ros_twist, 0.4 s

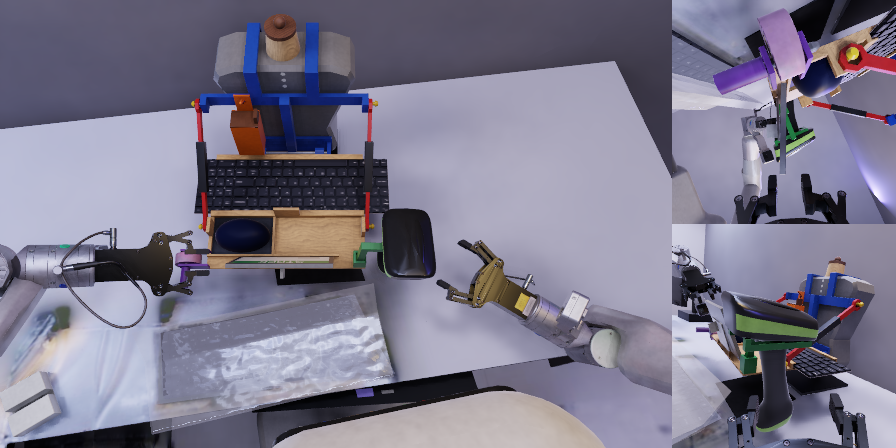R 307 -215 124, 66 73 17, 71 -68 16, 68. L 376 179 201, -5 -92 -39, 91 -20 37, 24. Camera 124 29 848, 38 -9 -92, -22 -98 0

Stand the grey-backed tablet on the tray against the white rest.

right_twist: {linear: {x: -0.001, y: -0.002, z: -0.001}, angular: {x: 0.00, y: 0.00, z: -0.01}}
right_gripper: {position: 0.069}
left_twist: {linear: {x: 0.001, y: 0.029, z: 0.013}, angular: {x: 0.00, y: 0.00, z: 0.00}}
left_gripper: {position: 0.024}
